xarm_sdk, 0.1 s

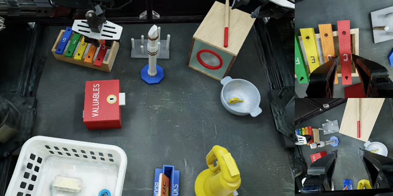R 148 -211 332, 43 24 -87, -19 -92 -35, 45. L 262 162 68, 24 -5 -97, -26 -97 -1, 29. Camera -296 21 770, 45 -1 -89, -2 -100 -1
right.set_servo_cartesian([147.8, -211.1, 331.6, -158.1, -20.4, -19.5])
right.set_gripper_position(640)
left.set_servo_cartesian([262.4, 161.9, 68.4, -179.4, -13.9, -14.9])
left.set_gripper_position(415)

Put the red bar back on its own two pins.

right.set_servo_cartesian([147.7, -211.2, 331.4, -158.0, -20.4, -19.5])
left.set_servo_cartesian([266.9, 155.3, 87.7, -180.8, -15.8, -14.6])
left.set_gripper_position(409)
